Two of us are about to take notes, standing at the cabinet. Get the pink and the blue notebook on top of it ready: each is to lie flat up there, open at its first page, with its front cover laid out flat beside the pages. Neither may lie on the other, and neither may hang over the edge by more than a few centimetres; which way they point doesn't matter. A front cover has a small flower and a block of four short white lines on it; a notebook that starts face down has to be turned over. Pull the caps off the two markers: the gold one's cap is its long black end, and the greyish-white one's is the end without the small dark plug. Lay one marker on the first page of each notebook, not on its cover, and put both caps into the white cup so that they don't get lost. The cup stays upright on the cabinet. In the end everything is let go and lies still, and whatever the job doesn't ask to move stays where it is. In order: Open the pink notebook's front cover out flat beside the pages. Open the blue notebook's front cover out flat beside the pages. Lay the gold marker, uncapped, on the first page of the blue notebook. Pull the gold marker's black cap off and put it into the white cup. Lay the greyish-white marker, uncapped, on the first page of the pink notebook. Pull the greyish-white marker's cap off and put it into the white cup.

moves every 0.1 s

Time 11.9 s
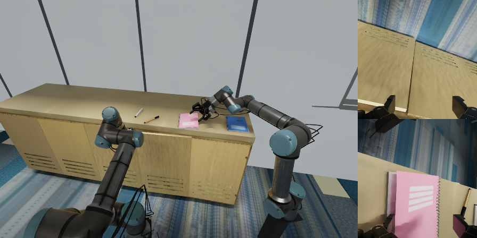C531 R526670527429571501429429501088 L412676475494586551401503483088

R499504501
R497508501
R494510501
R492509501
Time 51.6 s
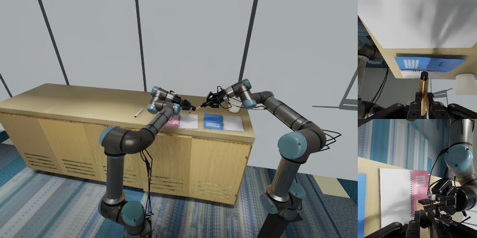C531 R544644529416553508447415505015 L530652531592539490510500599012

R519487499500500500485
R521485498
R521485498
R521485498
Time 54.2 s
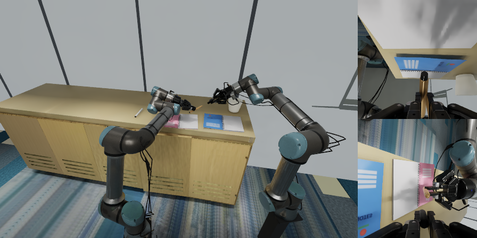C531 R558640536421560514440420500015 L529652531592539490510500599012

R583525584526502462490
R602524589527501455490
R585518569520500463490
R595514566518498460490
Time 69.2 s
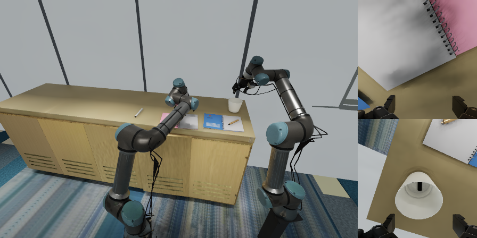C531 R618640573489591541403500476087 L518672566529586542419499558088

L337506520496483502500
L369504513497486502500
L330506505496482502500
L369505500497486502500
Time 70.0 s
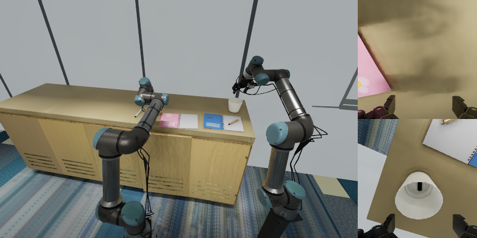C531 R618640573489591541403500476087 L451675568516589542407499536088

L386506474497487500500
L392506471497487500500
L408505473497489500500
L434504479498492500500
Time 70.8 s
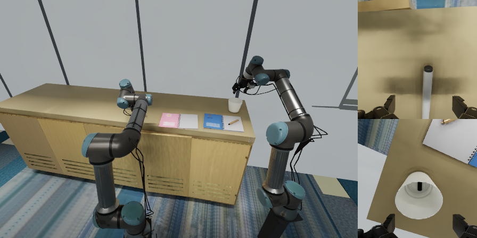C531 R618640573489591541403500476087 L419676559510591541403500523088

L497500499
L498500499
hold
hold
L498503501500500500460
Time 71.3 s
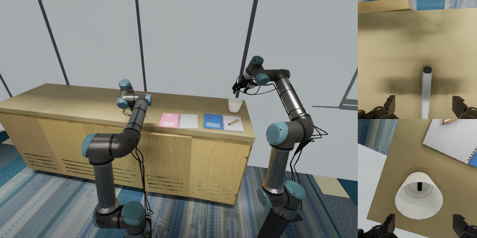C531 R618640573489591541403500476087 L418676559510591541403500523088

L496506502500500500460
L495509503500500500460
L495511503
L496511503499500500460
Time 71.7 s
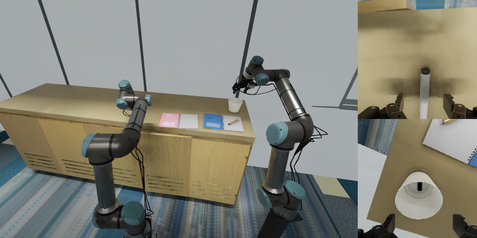C531 R618640573489591541403500476087 L417678559510591541403500523057

L497509502499500500460
L498506501499500500460
L499504501500500500460
L499504501500500500460
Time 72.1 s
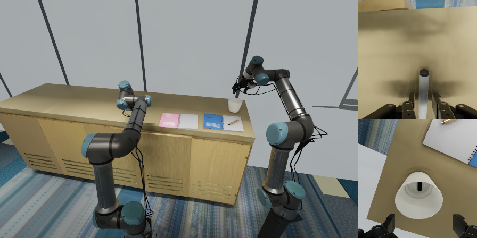C531 R618640573489591541403500476087 L417679560510591541403500523024

L499503501500500500470
L499503501500500500484
L499502500500500500488
L499503500500500500488
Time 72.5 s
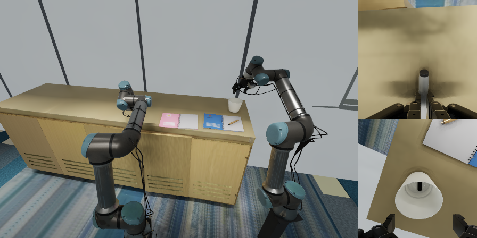C531 R618640573489591541403500476087 L417679560510590541403500523012

L499497500499500500488
L499491500
L499485500
L499479501
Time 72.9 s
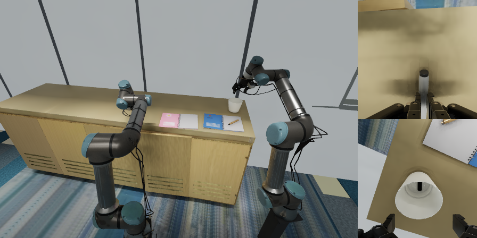C531 R618640573489591541403500476087 L417677560510591541403500523012

L500482500
L500487500
L500493500
L500497501
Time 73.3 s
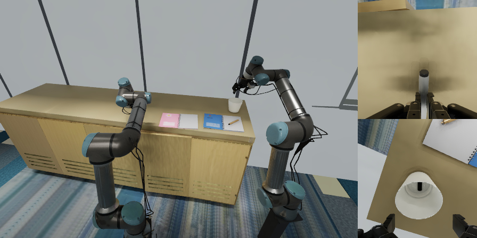C531 R618640573489591541403500476087 L417674560510591541403500523012

hold
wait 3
R494501499500501502500
R477505497500502508500
R451509492499503517500
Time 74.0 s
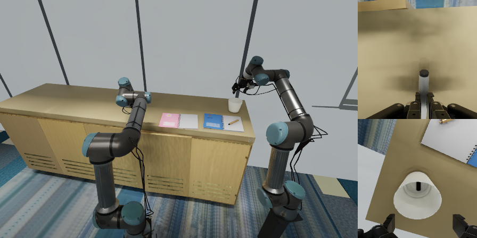C531 R616641573488590541403498476087 L417674560510591541403500523012

R422512484497504527500
R395513472494505537500
R375513458490506545500
R398509463491504537500
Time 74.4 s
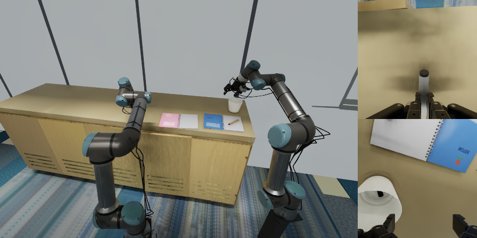C531 R594644568465585539406471481087 L417674560510591540403500523012

R392507450486503540500
R390504438482502541500
R386501423477500543500
R411499435481499534500
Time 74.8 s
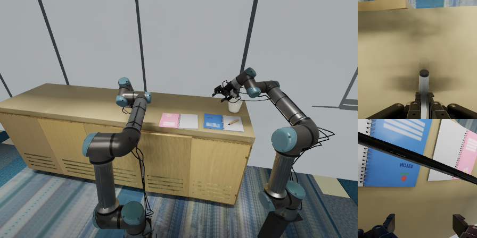C531 R567645555439574529421439489087 L417674560510591540403500523012

R418497428479498533500
R429495428478496529500
R439494430479496526500
R453495441482496521500
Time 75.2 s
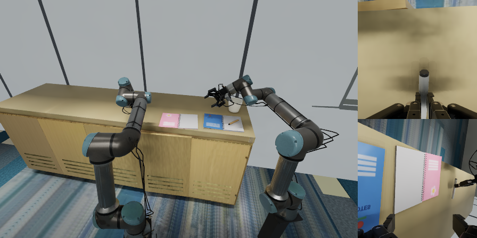C531 R549645538421560516439420500087 L417674560510591540403500523012

R469496458488497514500
R482497474493498508500
R491498486496498504500
R496499493
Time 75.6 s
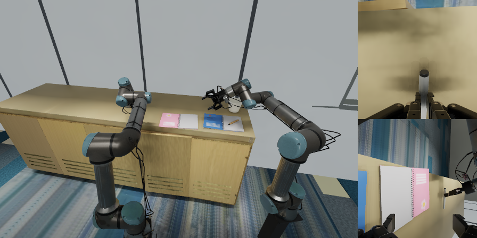C531 R544644530416554510447416505087 L417674560510591540403500523012

R498499496
R499500498
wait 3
L508500500501503499490
L532499502501511497490
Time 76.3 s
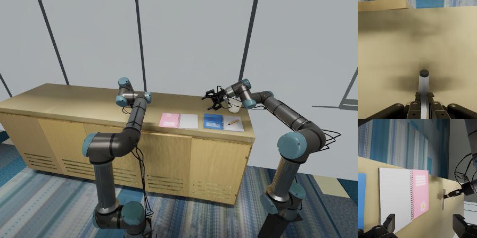C531 R543644530416553508447415505087 L417674560510591541403500524012

L568498503502523494490
L611495501504537490490
L650490495506551485490
L628492494505543487490
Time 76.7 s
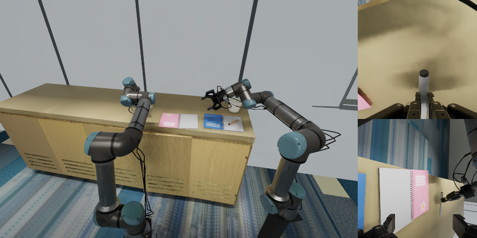C531 R543644530416553508447415505087 L439672560527588538413506548012

L649487484507551484490
L610488485506538488490
L633480474509546484490
L601484478507535488490
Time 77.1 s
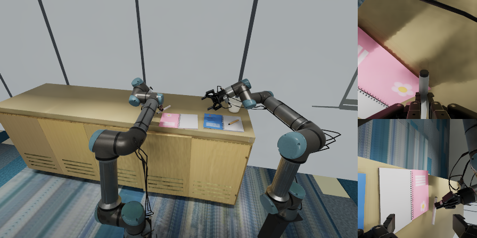C531 R543644530416553508447415505087 L466670557547583530434511574012

L624476465510543483490
L638469451513549480490
L613474458511540483490
L618468448512543480490
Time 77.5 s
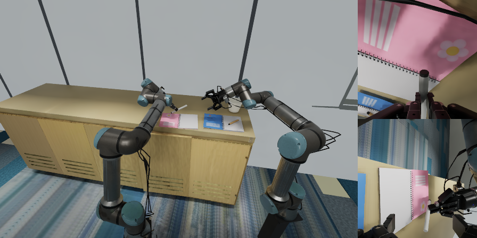C531 R543644530416553508447415505087 L499663547569571514470510595012

L610466444512541479490
L600466444512538479490
L580471453510531482490
L554480467507521488490
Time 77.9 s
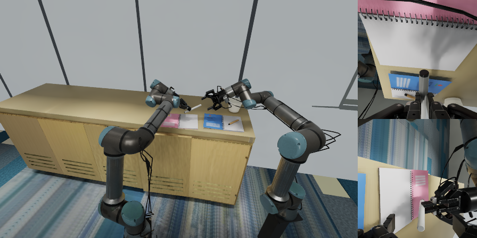C531 R543644530416553508447415505087 L523655535581558497502503600012

L532488480504513493490
L518494490502507496490
L509498495501503498490
L505500498
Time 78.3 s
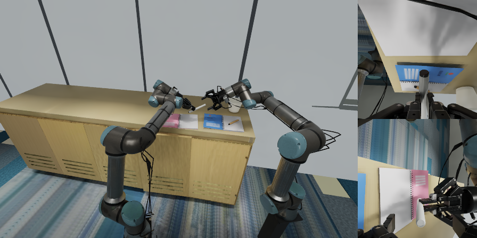C531 R543644530416553508447415505087 L529653531583555492510500600012

L503501499
L502501500
L502501500
hold
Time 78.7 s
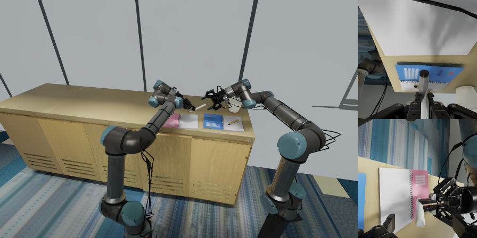C531 R543644530416553508447415505087 L529653531583554492510500600012

hold
hold
R500500500500500500460
R501499500500500500460
R501499500500500500460
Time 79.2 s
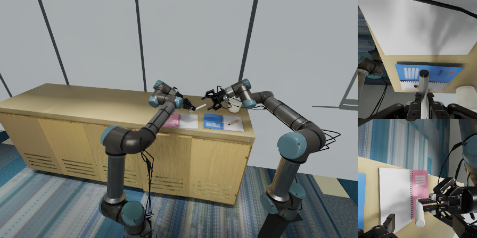C531 R543644530416553508447415505087 L529653531583554492510500600012

R500500500
R500500499500500500460
R500500500500500500460
R500500500500500500460
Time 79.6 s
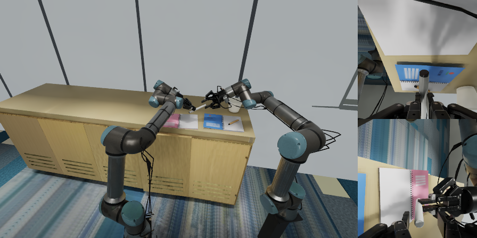C531 R543644530416553508447415505046 L529653531583554491510500599012

R500500500500500500460
R500500500500500500460
R500500500500500500466
R505497499500500500480
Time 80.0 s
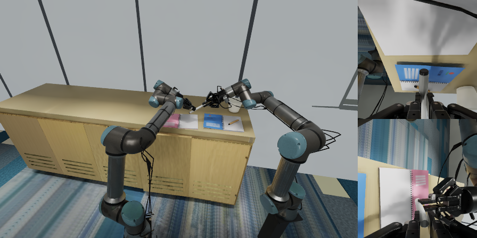C531 R543644530416553508447415505015 L529653531583554491510500599012

R510493498500500500485
R515490498500500500485
R519487498500500500485
R520485497
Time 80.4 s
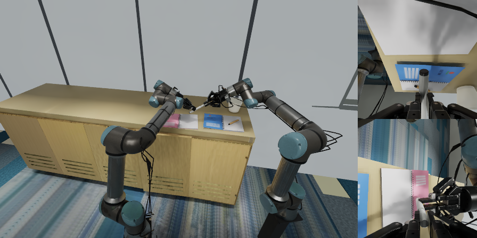C531 R546642529416553508447415506015 L530653531583554491510500599012

R521485497
R521486497
R519487497
R514490498
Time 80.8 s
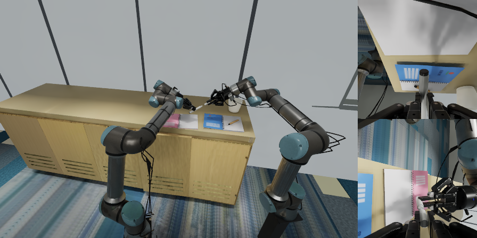C531 R551639529416553508447415506014 L529653531583554491510500599012

R510493498
R506495499
R503497499
R502498500
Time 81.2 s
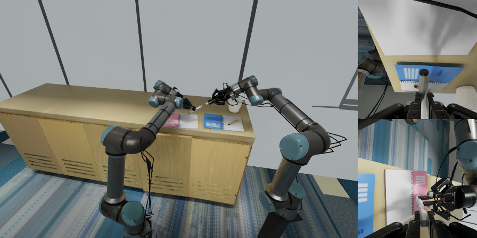C531 R553638529416553508447415506014 L529653531583554492510500599012

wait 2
R503500504502501499490
R511504516506502494490
R525510534512503488490
R543516554518503479490
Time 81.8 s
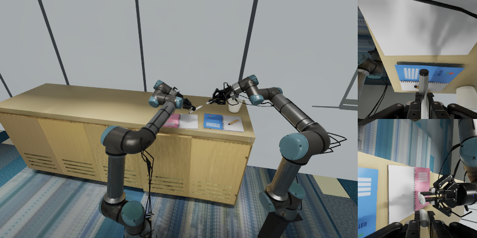C531 R555639532418556512444417503014 L529653531583554491510500599012

R563523573522503470490
R583525585525502462490
R602524590526501455490
R585518570520500463490
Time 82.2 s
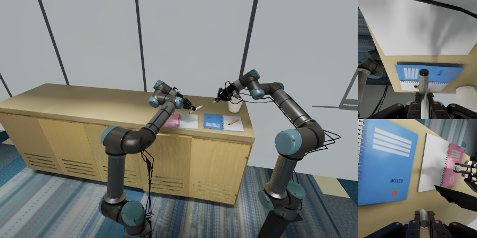C531 R572644551437573527423437489014 L529653531583554491510500599012

R595514566518498460490
R602510561515497459490
R611506558513496456490
R612502552511495456490
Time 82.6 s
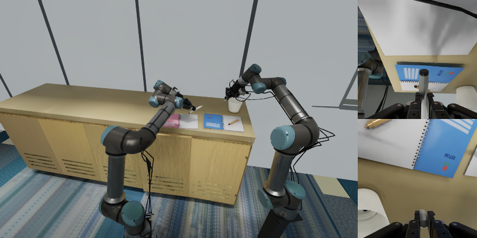C531 R596647566464585537407469481014 L529653531583554491510500599012

R601499542508495461490
R579497529505496469490
R553498518502497480490
R532498510501498488490
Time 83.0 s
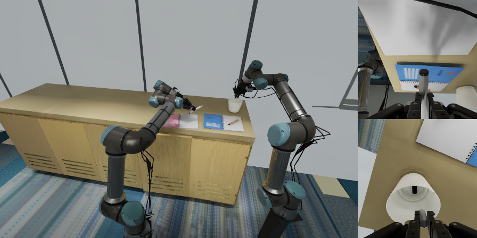C531 R616647574486590541403496476014 L529653531583554491510500599012

R517499505500499494490
R508500503500499497490
R504501502
R502501501
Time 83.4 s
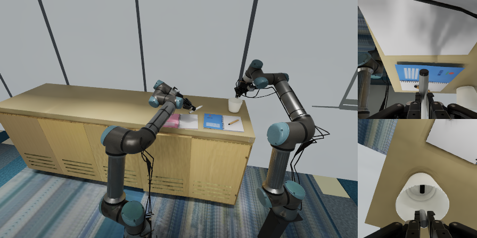C531 R619646575489590541403500476014 L529653531583554491510500599012

hold
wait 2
R499514507
R496544521
R494574532
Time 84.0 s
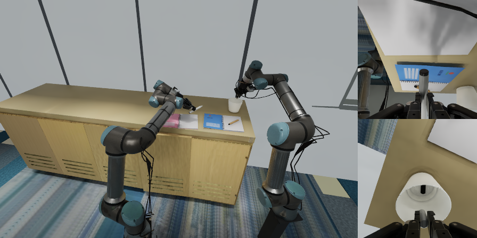C531 R619650577489590541403500475014 L529653531583554491510500599012

R493582533
R494567525
R495546515
R497526507
